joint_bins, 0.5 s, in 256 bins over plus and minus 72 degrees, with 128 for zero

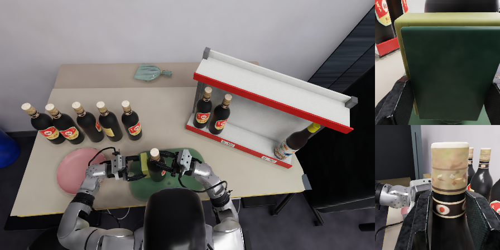R joints -30 -17 14 -29 36 31 34, 254 57 211, 26 94 20, 96 -27 0, 28. L joints -24 58 -26 12 -55 -15 -71, 257 101 106, 14 -99 -6, -99 -14 0, 57. Camera 12 15 855, 49 -10 -87, -5 -100 8

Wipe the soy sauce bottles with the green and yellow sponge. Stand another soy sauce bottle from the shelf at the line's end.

127 128 126 127 129 126 130 0 126 117 128 158 130 113 110 49
